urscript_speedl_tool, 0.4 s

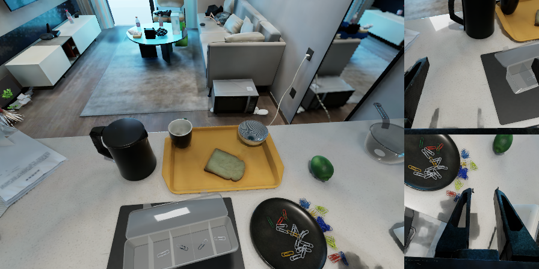R 352 284 24, -8 65 76, 85 -35 39, 21. L -285 288 -24, 7 26 96, 99 7 -10, 101. Camera 573, 0 74 68, 100 0 0

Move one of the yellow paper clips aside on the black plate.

speedl(in_tool([0.054, -0.016, 0.155, 0.50, -0.46, -0.90]), a=5) # right
rq_move(205) # right
speedl(in_tool([0.000, 0.000, 0.000, 0.00, 0.00, 0.00]), a=5) # left
rq_move(0) # left
